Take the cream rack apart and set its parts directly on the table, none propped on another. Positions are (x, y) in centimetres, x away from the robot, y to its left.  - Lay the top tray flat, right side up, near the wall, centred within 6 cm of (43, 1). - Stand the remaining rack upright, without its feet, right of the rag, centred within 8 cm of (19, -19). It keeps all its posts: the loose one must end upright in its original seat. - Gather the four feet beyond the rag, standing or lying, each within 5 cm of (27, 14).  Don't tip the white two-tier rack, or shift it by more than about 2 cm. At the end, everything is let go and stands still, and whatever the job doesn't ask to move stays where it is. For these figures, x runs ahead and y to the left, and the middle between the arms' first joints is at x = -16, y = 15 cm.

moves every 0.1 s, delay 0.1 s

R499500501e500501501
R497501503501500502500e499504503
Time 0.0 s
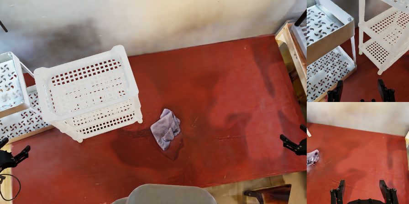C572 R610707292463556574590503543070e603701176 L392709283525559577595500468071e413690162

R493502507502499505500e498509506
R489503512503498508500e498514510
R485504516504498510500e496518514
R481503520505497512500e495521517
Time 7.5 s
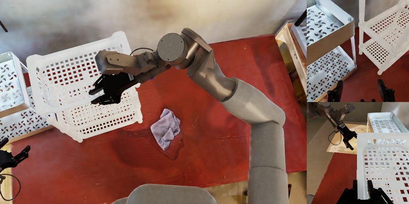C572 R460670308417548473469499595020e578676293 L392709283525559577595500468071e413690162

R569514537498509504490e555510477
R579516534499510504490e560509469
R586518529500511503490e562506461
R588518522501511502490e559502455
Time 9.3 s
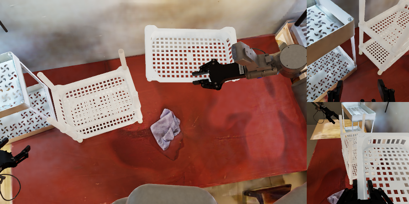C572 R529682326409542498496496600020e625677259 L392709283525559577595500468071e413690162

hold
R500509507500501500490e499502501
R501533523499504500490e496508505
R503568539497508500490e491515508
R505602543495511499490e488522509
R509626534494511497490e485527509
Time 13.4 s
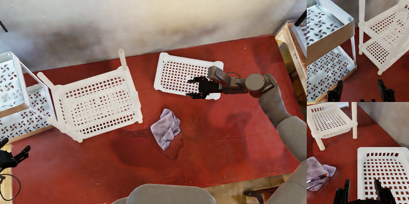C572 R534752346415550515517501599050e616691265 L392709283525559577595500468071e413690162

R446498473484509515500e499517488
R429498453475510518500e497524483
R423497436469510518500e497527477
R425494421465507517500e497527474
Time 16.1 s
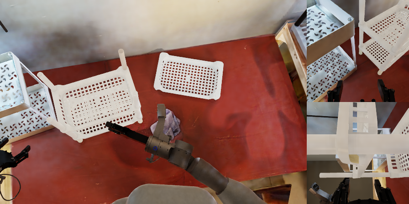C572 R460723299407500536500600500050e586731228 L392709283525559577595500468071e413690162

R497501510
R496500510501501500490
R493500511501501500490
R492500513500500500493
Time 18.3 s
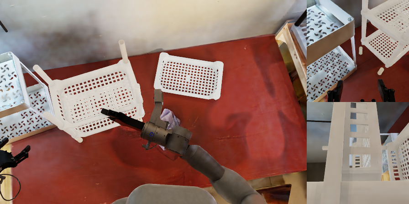C572 R458710308407501536501600499023e580732237 L392709283525559577595500468071e413690162

R500497500
R500497500
R500497500
R500497500
R500497499
R500498499
hold
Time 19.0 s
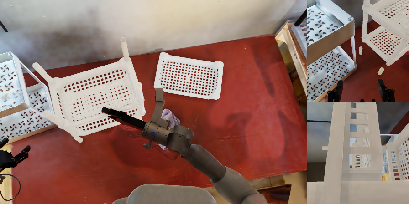C572 R458708308407501536501600500023e580731237 L392709283525559577595500468071e413690162

hold
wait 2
R504501501e502500497
R516503505501502502490e507500490
R533506510501504504490e515499479
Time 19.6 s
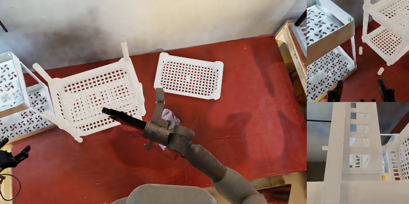C572 R460707309407499536500600500023e582731236 L392709283525559577595500468071e413690162

R549512512501505504490e522497470
R562515510502505504490e527493463
R572516504502504504490e532488458
R577515496503503503490e535482456
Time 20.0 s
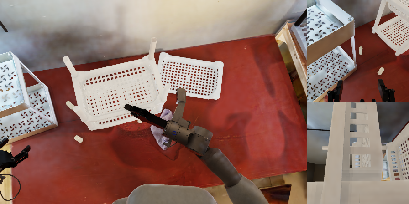C572 R480710312409491541492600504023e591729224 L392709283525559577595500468071e413690162

R579511486504502502490e536476455
R576506477504499501490e536471457
R569500470503496501490e534466463
R560493467503495500490e532464469
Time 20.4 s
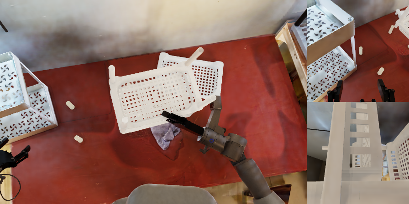C572 R510712306409484539487599511023e605720209 L392709283525559577595500468071e413690162

R549488465502493500490e528464475
R539486467501492500490e524467482
R530485473500492500490e519471488
R520488480500494500490e514478493
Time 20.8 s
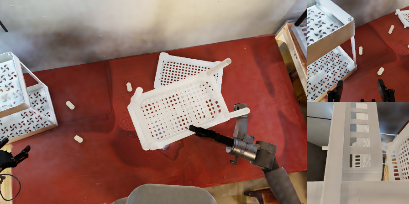C572 R529706293406481528484598513023e616707200 L392709283525559577595500468071e413690162

R511492488500496500490e508486496
R505498495e504494498
R502499499
hold
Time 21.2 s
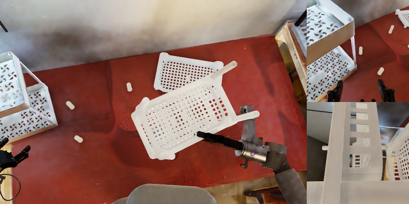C572 R533703288405481523483598512023e619702198 L392709283525559577595500468071e413690162

hold
hold
R512506505499503499490e500497496
R541524513496510498490e500490488
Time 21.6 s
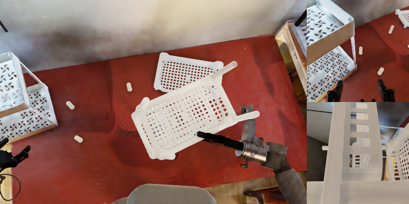C572 R534703289405481523483598512023e619701197 L392709283525559577595500468071e413690162

R578544518492518495490e500482478
R607555513489524492490e500474473
R617550499489525491490e500470473
R604538488491521491490e500472478
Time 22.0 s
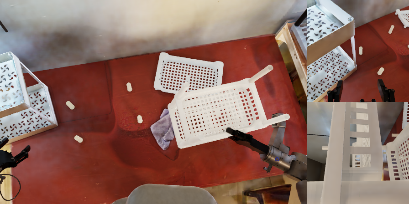C572 R566718294413491548492600506023e620694190 L392709283525559577595500468071e413690162

R570523487494513494490e500481487
R531510493497506497490e500492495
R508503498
hold
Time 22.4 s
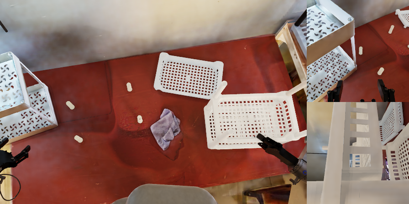C572 R589726292421500561500600500023e620687185 L392709283525559577595500468071e413690162

hold
hold
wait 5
R500505500
R500510500
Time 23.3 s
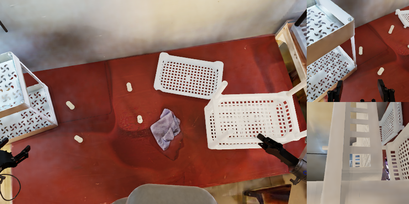C572 R589726292421500562500600500023e620687185 L392709283525559577595500468071e413690162

R499513500e509495509
R499512500e510494511
R499511498
R499509499
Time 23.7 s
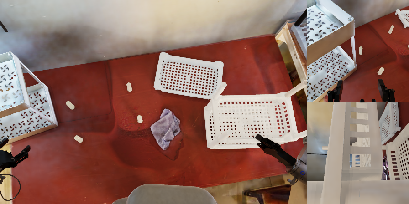C572 R590731292421500562500600500023e622686187 L392709283525559577595500468071e413690162

R499504500500499500524
R499501500500499500524
R500501500500500500520
R500502499500500500505
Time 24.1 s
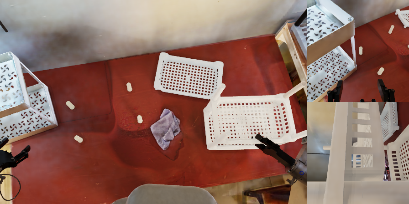C572 R589732292421500561500600500043e622687188 L392709283525559577595500468071e413690162

R500502499
R500503499
R500502500
R501501494
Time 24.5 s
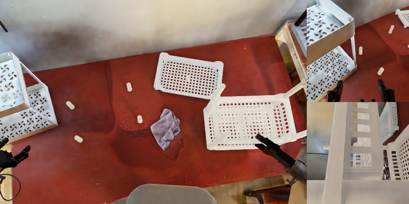C572 R590732292421500561500600501045e622687188 L392709283525559577595500468071e413690162

R503501488
R505501485
R505500486
R505500486e500490494
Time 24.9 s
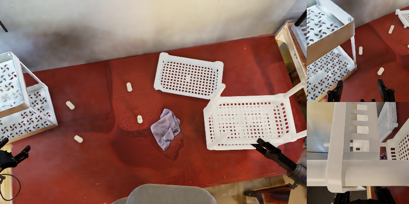C572 R591732287421500561500600500045e622685186 L392709283525559577595500468071e413690162

R505500485e499491494
R504501487
R504480491499500500524
R503459492499500500524
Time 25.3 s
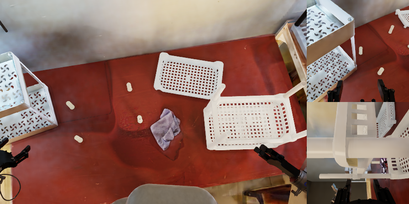C572 R592731282421500561500600500049e621682183 L392709283525559577595500468071e413690162

R501454494500500499516
R501461495e486491482
R500478497e490499489
R501492499
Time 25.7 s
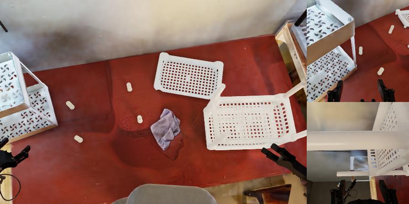C572 R593715280421501561500600499069e617676177 L392709283525559577595500468071e413690162

hold
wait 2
L501503502e499501501
L503510506501503499500e497505504
L508519512503506498500e495509508
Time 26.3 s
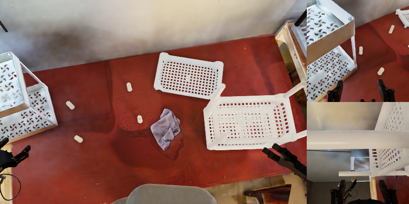C572 R593714280421501561500600500069e616676176 L392710283526559577595500468071e412691163

L513530518503509497500e492513512
L520539521503511496500e490515516
L528545521503513496500e490516518
L534550520503515497500e490516520
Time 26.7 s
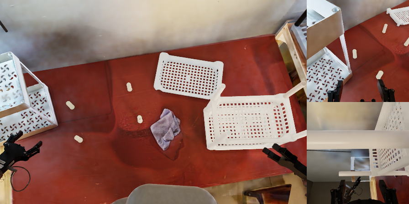C572 R593714280421501561500600500069e616676176 L398723291538554575589499455071e409695167

L540551516503516497500e490516521
L544550511502517498500e490514521
L544546506501516499500e491512519
L539539502501514499500e492509517
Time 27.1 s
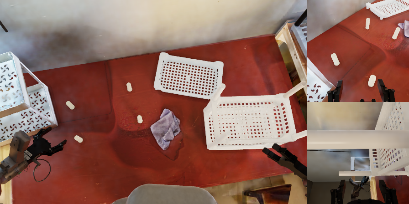C572 R593714280421501561500600500069e616676176 L414743297555551566577500436071e405701175

L531530499501511499500e494507513
L519518499500507499500e496504508
L507507500e498502504
L501502500
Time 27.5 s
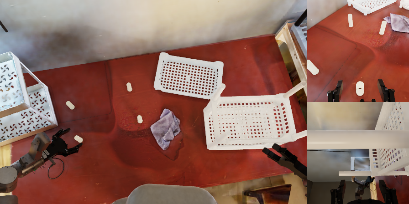C572 R593714280421501561500600500069e616676176 L424753297564549559568500426071e403704179

hold
hold
hold
L502506502500500501473
L504511504500500501473
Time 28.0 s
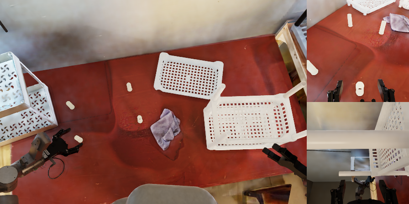C572 R593714280421501561500600500069e616676176 L425754297564550559567500426066e403704180

L505513504500500500483
L503509503
L503510503500500499492
L503512503500500500492
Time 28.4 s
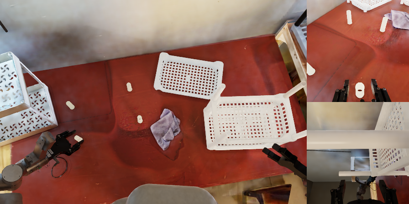C572 R593714280421501561500600500069e616676176 L426758298564550558567500426043e403705181

L502510502500500500494
L501505501500499499494
L500504501500499500495
L500503500500500500472
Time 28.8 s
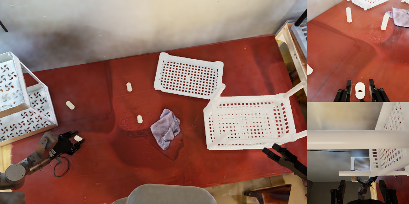C572 R593714280421501561500600500069e616676176 L427761299564550558567500426034e403707182

L500501500500500500474
L500500500500500500485
L500500501500500500489
L500500500500500500489
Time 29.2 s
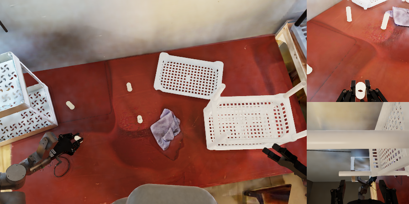C572 R593714280421501561500600500069e616676176 L427762299564550558567500426018e403706182

L500500500500500500489
L499478500
L499455500
L500465501
L501489500
hold
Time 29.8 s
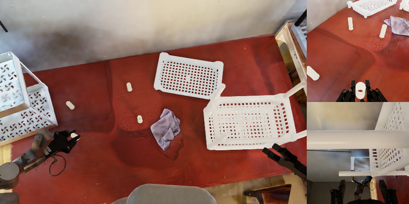C572 R593714280421501561500600500069e616676176 L426750299564550559567500426018e402704180

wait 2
L502500501e501501501
L507502505500499498490e502505504
L516504513500499495490e503511509
L525507519500499493490e504517516
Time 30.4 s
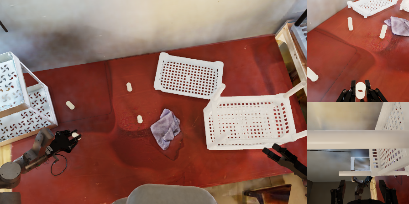C572 R593714280421501561500600500069e616676176 L428751300564549559568499426018e403705182

L532508525500500492490e506521521
L541508528500501491490e507524527
L549506532500502491490e508525532
L557505534500503492490e509525538
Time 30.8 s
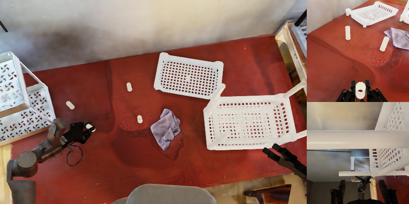C572 R593714280421501561500600500069e616676176 L442755311570542558567491426018e404713191

L564503535500505493490e509523543
L570500533500507495490e509521547
L573498530500509497490e510517551
L573496526501510499490e510513552
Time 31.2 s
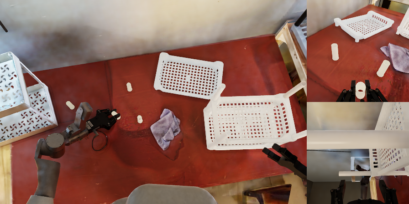C572 R593714280421501561500600500069e616676176 L467757324577536553561486422018e407721207

L570496523501510502490e510508553
L567495518501511504490e510503552
L561496514503511506490e509499550
L552498512503510507490e508495546
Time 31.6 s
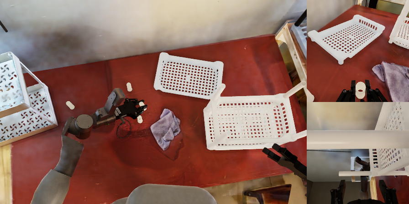C572 R593714280421501561500600500069e616676176 L494756333582539542550488414018e411724227

L544499509503508508490e508493541
L534499507504507508490e507492535
L526501505504506507490e505492528
L517502505503504506490e504493521
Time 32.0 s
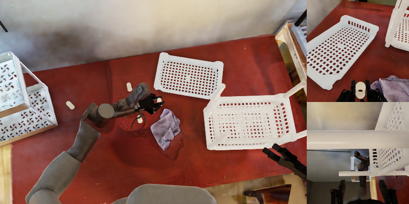C572 R593714280421501561500600500069e616676176 L510756336581547535541497409018e413722242

L510501503501502503490e503495513
L505499502e502498506
hold
hold
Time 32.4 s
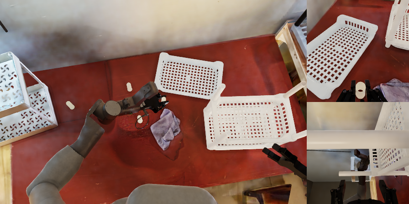C572 R593714280421501561500600500069e616676176 L514757337580549533538500408018e414720247

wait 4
L500506500
L500512500
L500510499
L500508499
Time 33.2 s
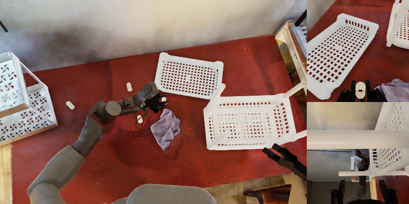C572 R593714280421501561500600500069e616676176 L514759338580549533538500408018e414720247

L500507500
L500506499500500501514
L500503499500501500514
L500501499500501500512
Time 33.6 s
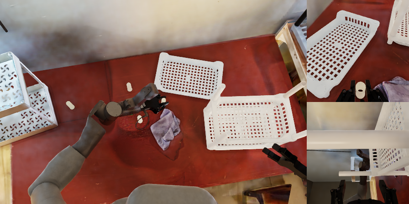C572 R593714280421501561500600500069e616676176 L514761338580550533538500408024e415721247

hold
hold
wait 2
L500486500
L500473500
